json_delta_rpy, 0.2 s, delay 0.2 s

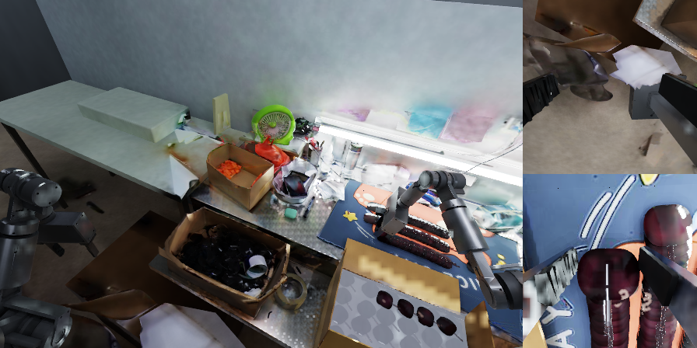R 663 -502 44, 13 14 -98, 88 -47 5, 57. L 483 526 146, 3 -2 -100, -2 -100 1, 96. Base. Camera 57 0 832, 76 -3 -65, -1 -100 3

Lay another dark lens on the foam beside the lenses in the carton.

{"right": {"position": {"x": -17.0, "y": 22.0, "z": 7.4}, "rotation": {"roll": 0.3, "pitch": -3.3, "yaw": -1.7}, "grip": 0.54}}
